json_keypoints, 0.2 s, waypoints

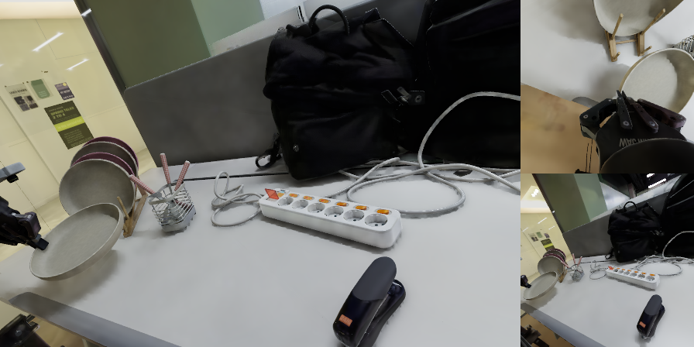R 324 471 109, 29 -2 -96, 39 -91 14, 4. Camera 104 -325 356, 78 49 -38, 41 -87 -29
{"arm": {"points": [288.6, 473.6, 223.6, 319.1, 482.4, 107.2, 328.7, 460.2, 110.6]}}

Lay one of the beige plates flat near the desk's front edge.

{"arm": {"points": [303.2, 470.0, 196.5, 312.3, 465.3, 76.5, 321.2, 447.2, 79.6]}}
